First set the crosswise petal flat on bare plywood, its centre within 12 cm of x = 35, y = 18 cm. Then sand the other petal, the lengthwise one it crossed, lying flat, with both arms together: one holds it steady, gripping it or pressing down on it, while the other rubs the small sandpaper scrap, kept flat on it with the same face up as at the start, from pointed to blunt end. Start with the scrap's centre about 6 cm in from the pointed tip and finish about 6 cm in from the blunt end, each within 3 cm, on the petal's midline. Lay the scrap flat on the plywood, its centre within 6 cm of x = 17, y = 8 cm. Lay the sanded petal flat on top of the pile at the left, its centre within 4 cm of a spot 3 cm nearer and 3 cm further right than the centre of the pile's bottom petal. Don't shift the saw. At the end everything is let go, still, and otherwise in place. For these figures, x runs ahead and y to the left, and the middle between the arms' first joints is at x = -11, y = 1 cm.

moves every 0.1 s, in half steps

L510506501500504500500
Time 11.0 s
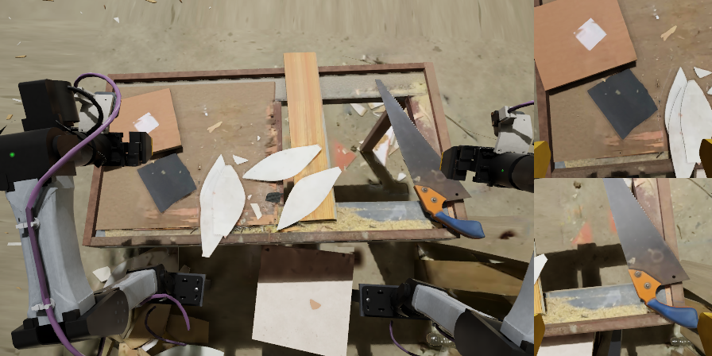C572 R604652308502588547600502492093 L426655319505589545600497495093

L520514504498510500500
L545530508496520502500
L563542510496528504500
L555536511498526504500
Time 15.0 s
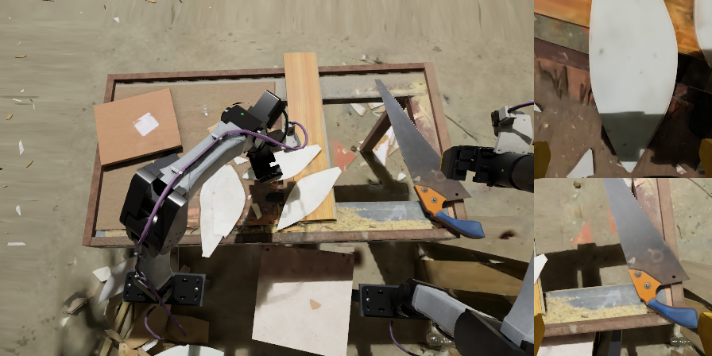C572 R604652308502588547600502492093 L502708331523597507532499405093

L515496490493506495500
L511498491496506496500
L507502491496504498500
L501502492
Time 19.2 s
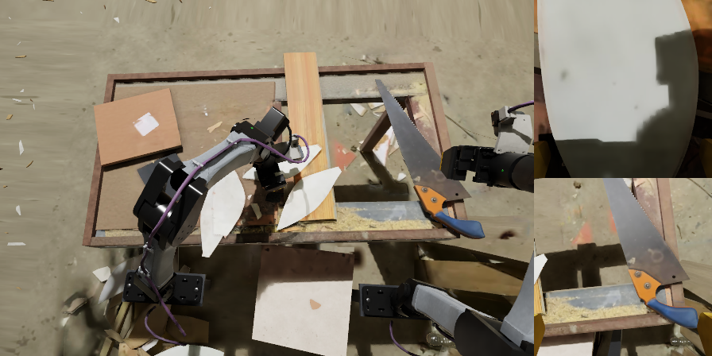C572 R604652308502588547600502492093 L506724330526597504529496404093

hold
L498500500498500500493
L498500498498500500493
L500500498498500500486
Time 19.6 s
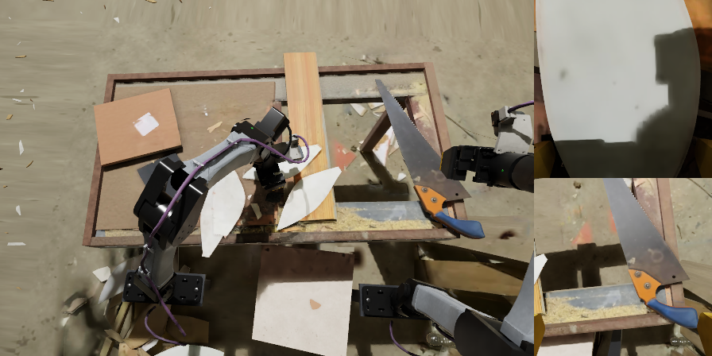C572 R604652308502588547600502492093 L506725330526597504529496404085

L500498500500500500486
L500496500500500500486
L500496500500500500486
L500496502500500498493
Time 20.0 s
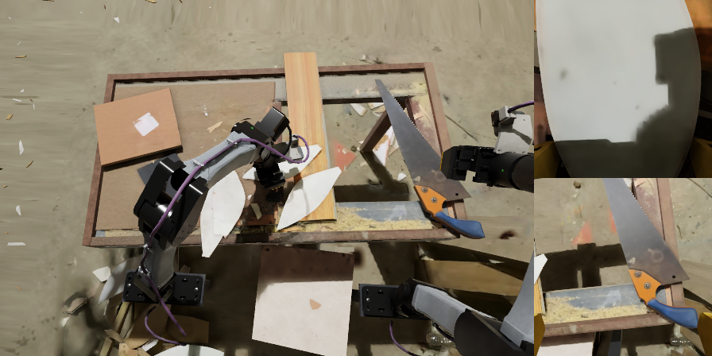C572 R604652308502588547600502492093 L506725330526597504529496404081

L500496502500500498493
L500496502500500498493
L502496500
L502496500
L502496500
hold
L504496500
L504496500
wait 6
L502486500502500498490
L502474502506500495490
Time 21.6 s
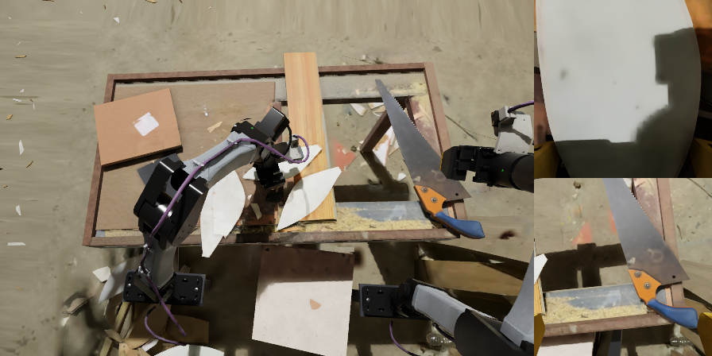C572 R604652308502588547600502492093 L506725330526597504529496404081

L502438502509498493490
L502404502513496489490
L488388521511480493490
L474388539506466497490
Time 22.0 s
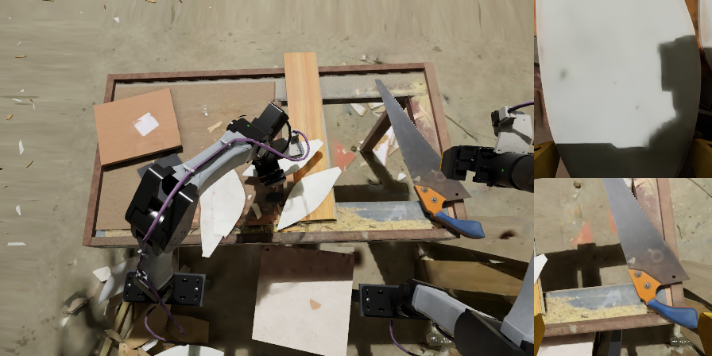C572 R604652308502588547600502492093 L507717330528596507530498405081

L458424560500460502490
L435460571497458506490
L422492570493460511490
L422514568491462515490
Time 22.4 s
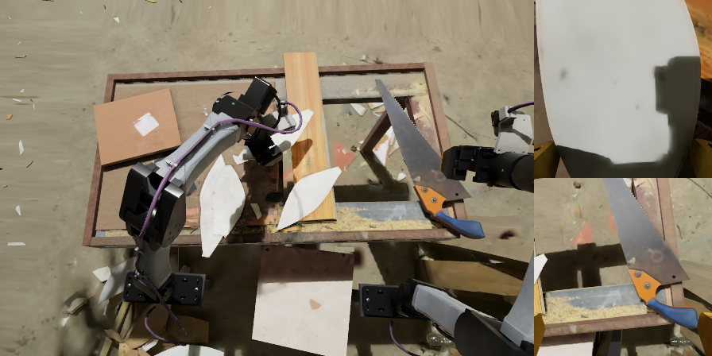C572 R604652308502588547600502492093 L501706342529595514548498412081

L428526567490464517490
L428522569492464517490
L427516574494464517490
L425514574494462517490
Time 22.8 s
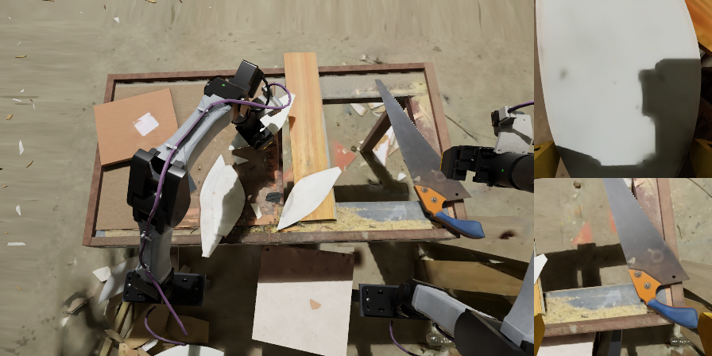C572 R604652308502588547600502492093 L493708354524596514562496421081

L425516572494464517490
L433538557492462517490
L442554540490464517490
L450560525490466517490
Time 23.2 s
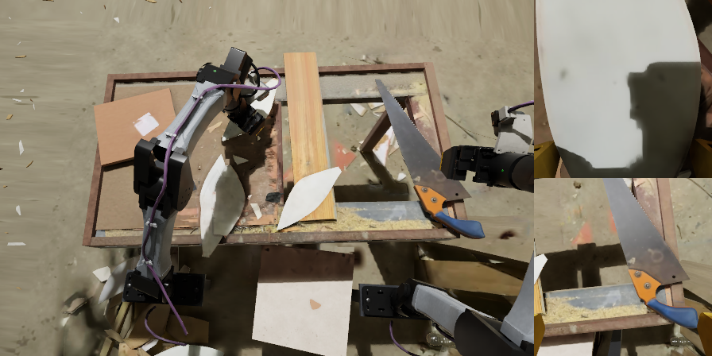C572 R604652308502588547600502492093 L485712363519597515574496433081

L463546516493474515490
L471536513497480512490
L475530513501484510490
L477536512501486510490
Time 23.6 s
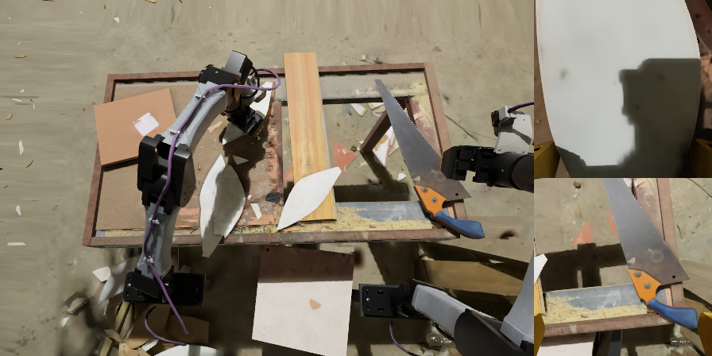C572 R604652308502588547600502492093 L484716364516598513578495438081

L477542508501488510490
L477548508501490512490
L477544508501492512490
L479540512503492510490
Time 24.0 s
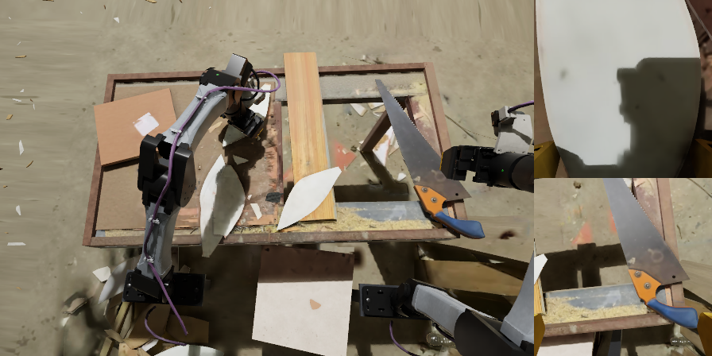C572 R604652308502588547600502492093 L484719363515598512580495440081

L479540512503494510490
L479544510501494510490
L479540510501494510490
L479536510501494510490
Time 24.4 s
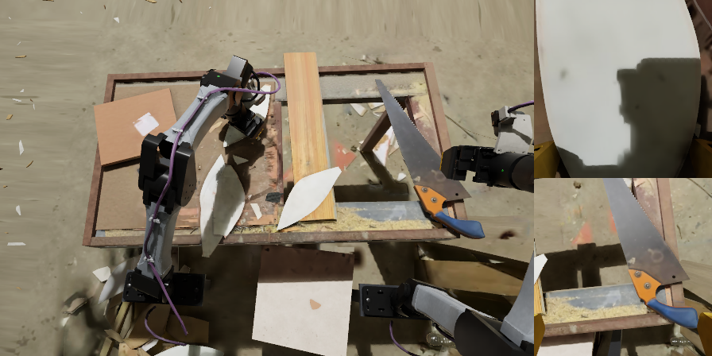C572 R604652308502588547600502492093 L484721363515598512580495440081

L479532508501494510490
L479530508503494510490
L479530508503494510490
L478528506501494510490
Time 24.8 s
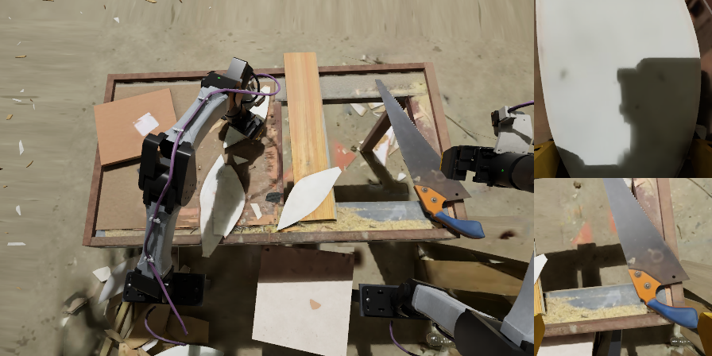C572 R604652308502588547600502492093 L483723363514598512580496440081

L483520508503494508490
L487512507503496506490
L490506505
L496502502
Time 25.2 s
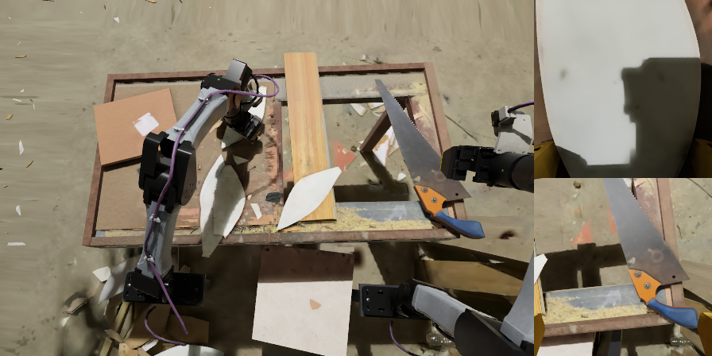C572 R604652308502588547600502492093 L481725364511598514582499442081

hold
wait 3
L498502502
L497504508
L497504510
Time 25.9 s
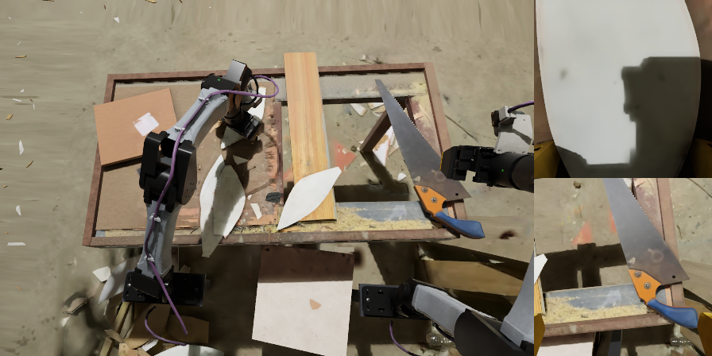C572 R604652308502588547600502492093 L481726365510599513582499442081

L497500510
L499500510
L499500508
L501498508
L501500508
L499500508
L499498508
L501498508
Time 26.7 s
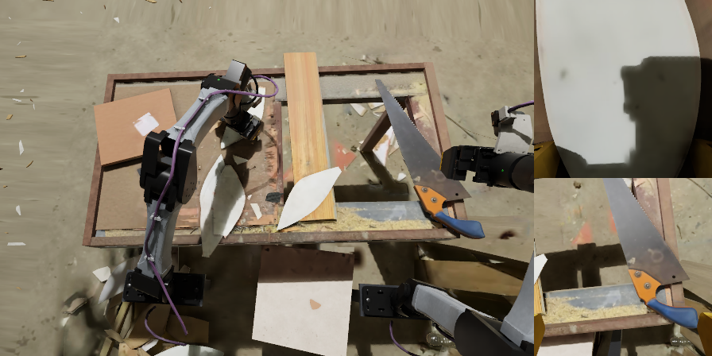C572 R604652308502588547600502492093 L481726365510599513582499443081

L499498508
L501498506
hold
hold
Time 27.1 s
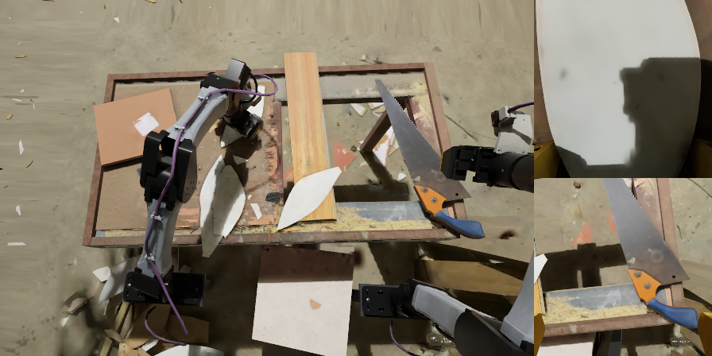C572 R604652308502588547600502492093 L480726366510598514582499443081

hold
hold
L500500498500504500514
L500500498500502500511
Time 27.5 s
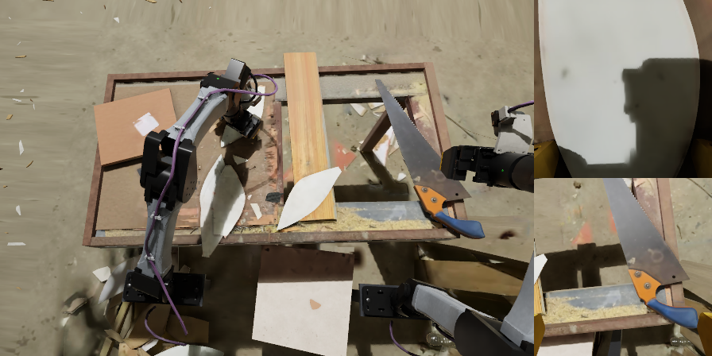C572 R604652308502588547600502492093 L480726366510598514582500443087

L500500498498502500508
hold
L502500498
L502500496
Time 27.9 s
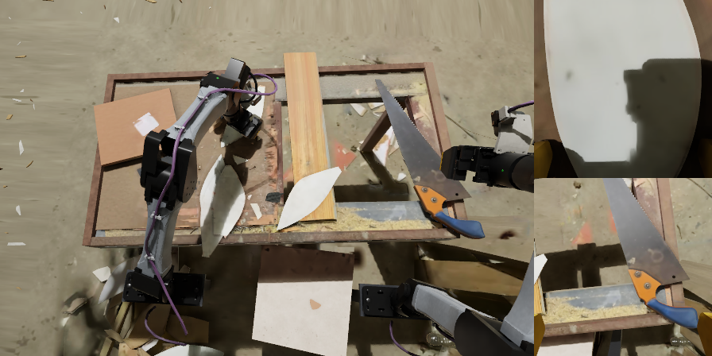C572 R604652308502588547600502492093 L480726367511598514581500442091

L502486498502500500500
L502474498504500498500
L502440498508500497500
L502404498510502497500
L516372478508504497500
L530344461508504497500
L526362461508504497500
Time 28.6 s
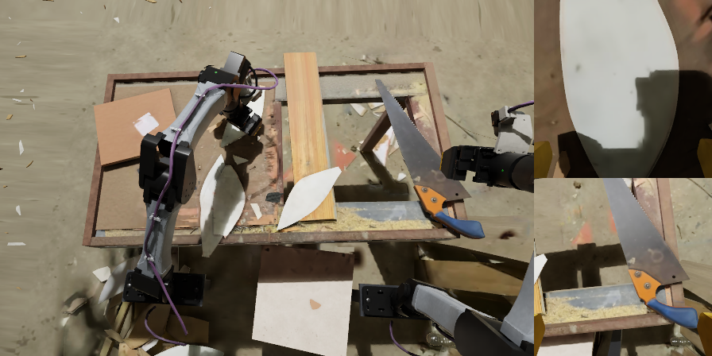C572 R604652308502588547600502492093 L482717366511598515581500441091

L537394442506502499500
L543432425502502500500
L546454411
L549460405498498502500
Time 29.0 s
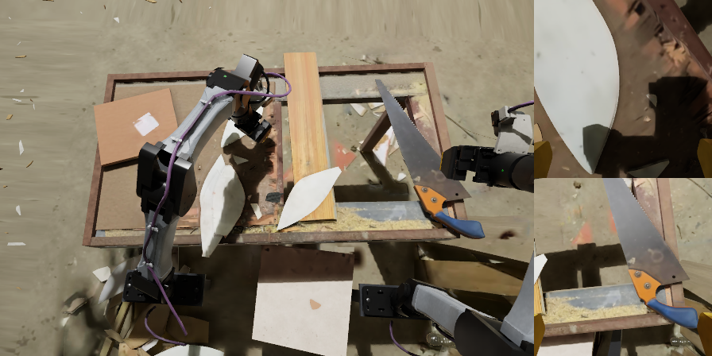C572 R604652308502588547600502492093 L489711355511599512578499437091

L552456415
L553452422506494499500
L549454423506494499500
L549454425506492499500
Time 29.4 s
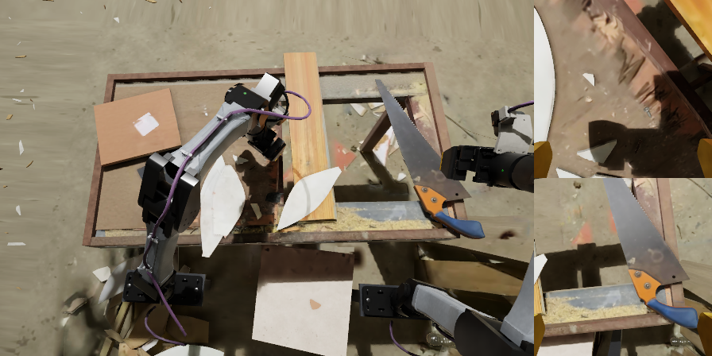C572 R604652308502588547600502492093 L498710342509599509576499435091

L549458423506492497500
L546458421506492497500
L546460421506492497500
L547458423508492497500
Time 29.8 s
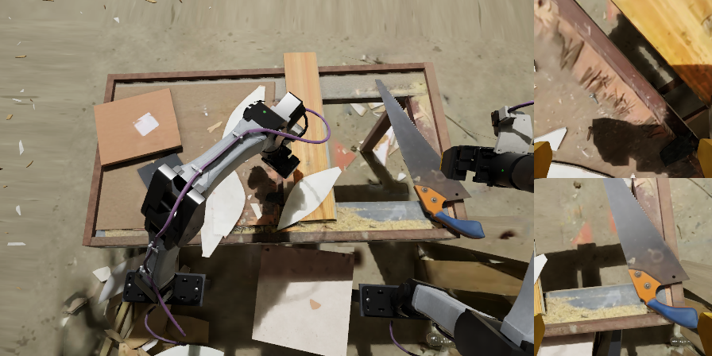C572 R604652308502588547600502492093 L505709331508599508575500434091

L547460423508492497500
L544460421506492497500
L544460421506492497500
L543464421506492497500
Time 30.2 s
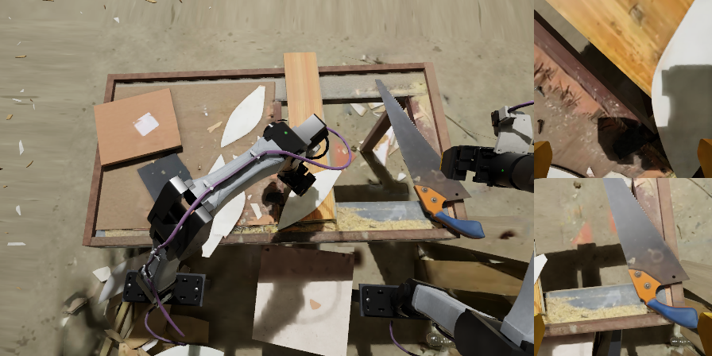C572 R604652308502588547600502492093 L516708318507599509574500433091

L538466420504492500500
L533468422502492500500
L516468442502492500500
L502484462502490500500
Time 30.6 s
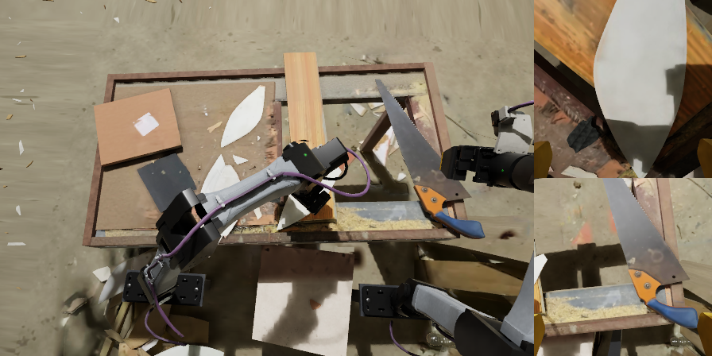C572 R604652308502588547600502492093 L524708308508599508573500431091

L495498474502490500500
L492510479502492502500
L496512484504494500500
L503508486506496497500
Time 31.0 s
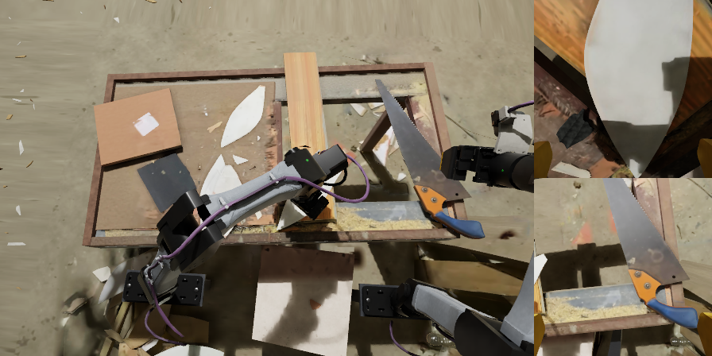C572 R604652308502588547600502492093 L523711305504600506574501433091

L507504489506496495500
L503506492506496497500
L504506496506496497500
L499510494504496498500
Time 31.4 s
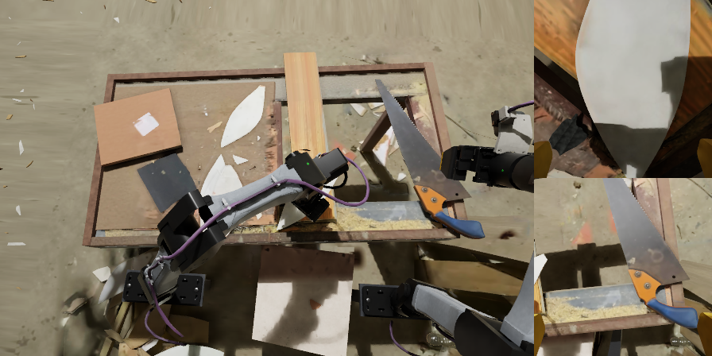C572 R604652308502588547600502492093 L523713304505600506574500432091

L499512494504496498500
L499510494
L499504494
L499498494
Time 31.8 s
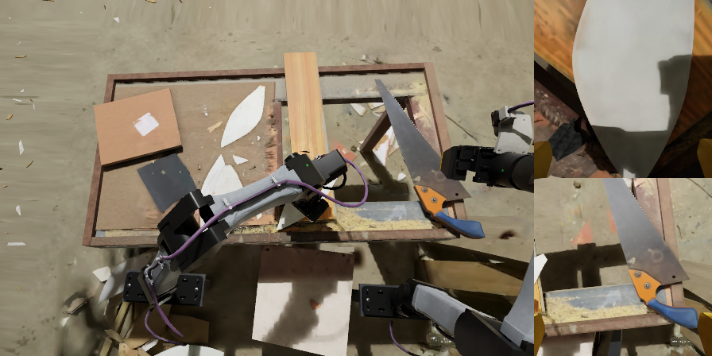C572 R604652308502588547600502492093 L523715305506600507574500432091

L499498494
L497498492
L497498494
L497496494
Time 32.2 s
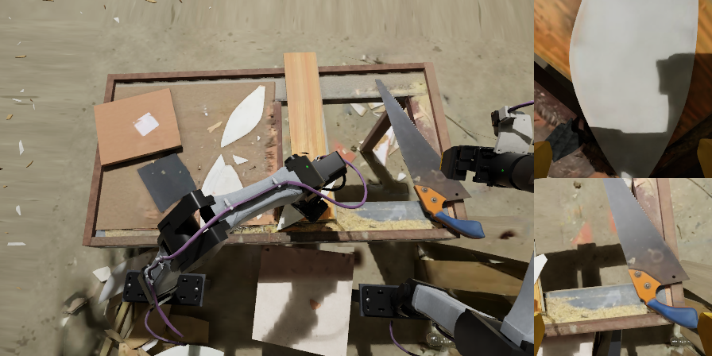C572 R604652308502588547600502492093 L523716304505600506574501433091

L500490498
L502488500
L502486502
L500486502
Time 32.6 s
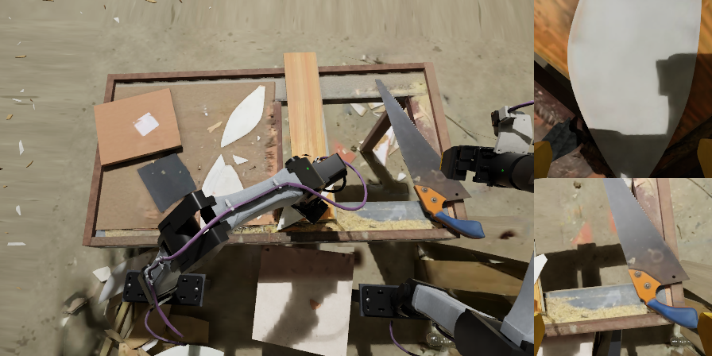C572 R604652308502588547600502492093 L523716304505600507575501434091

L500486502
L500488500
L500494500
hold
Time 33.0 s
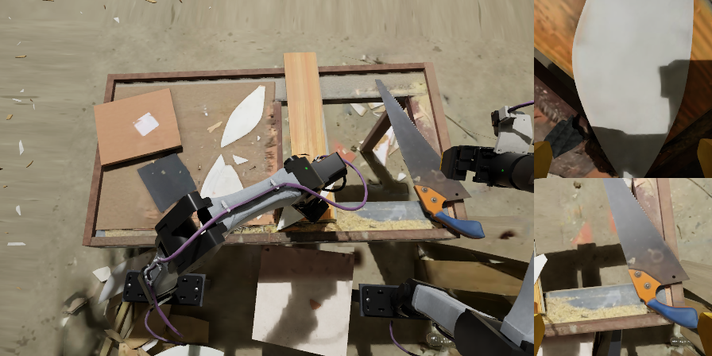C572 R604652308502588547600502492093 L523714304506599508575501434091

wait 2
L502512496
L505522491
L505532491
L507536493
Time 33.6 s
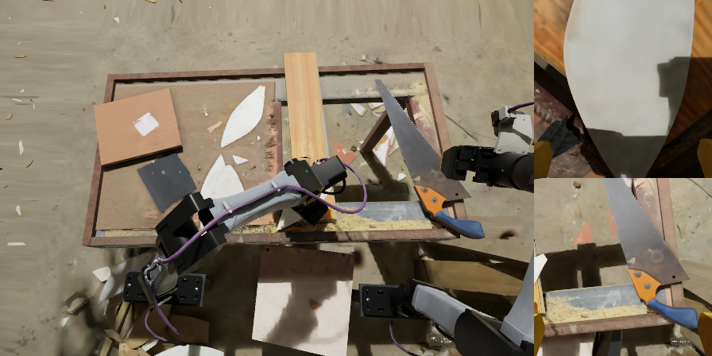C572 R604652308502588547600502492093 L523717302506600508575501433091

L506536499
L506534501
L504530502
L504532502
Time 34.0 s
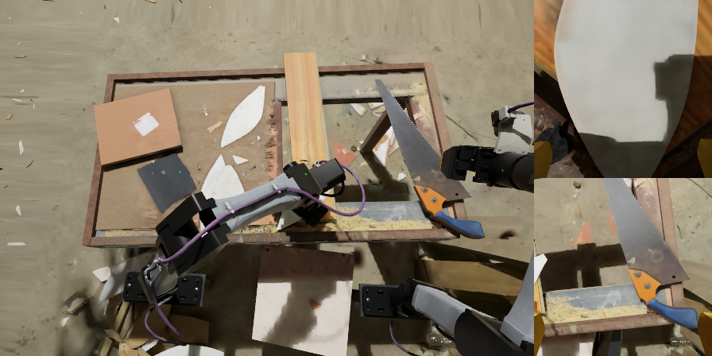C572 R604652308502588547600502492093 L524719302507599509575500433091

L504534500
L502538500
L500540500
L500536500
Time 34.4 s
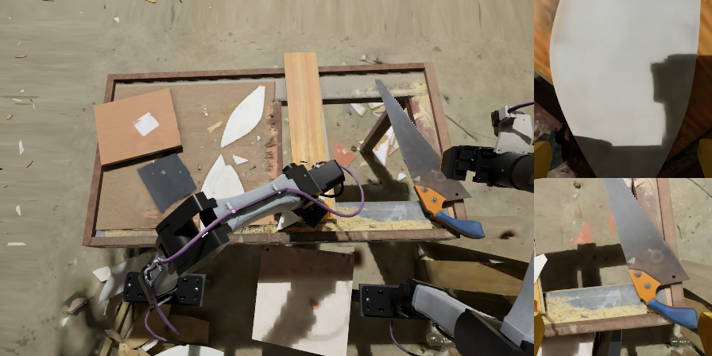C572 R604652308502588547600502492093 L524720302508599509575500434091

L500532500497498506500
L500530500497498506500
L500530500497498506500
L500530498497498506500
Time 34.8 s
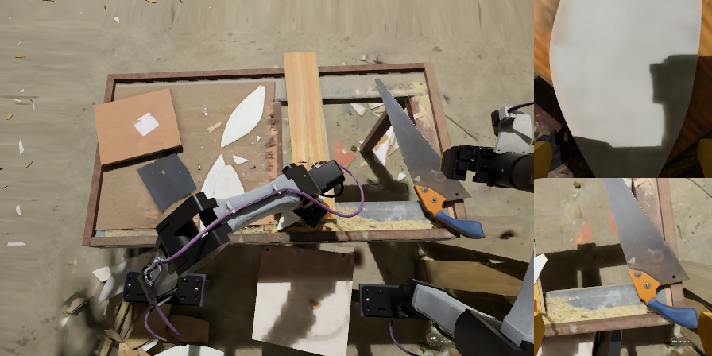C572 R604652308502588547600502492093 L524721303508599509575500434091

L500530498497500506500
L500526500
L502514502
L504504502
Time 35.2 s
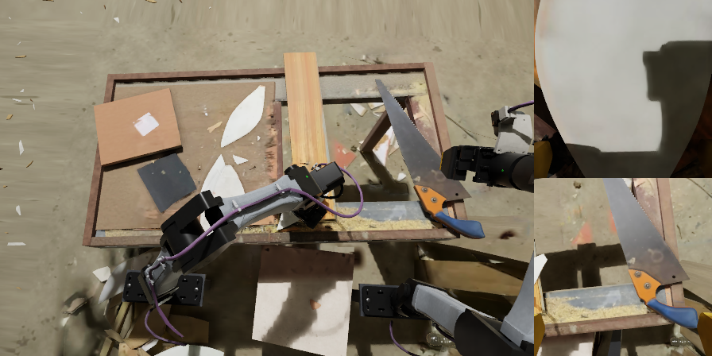C572 R604652308502588547600502492093 L523724302505600508575501434091

L504502504
L504502502
L504502502
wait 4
L500502500500500500495
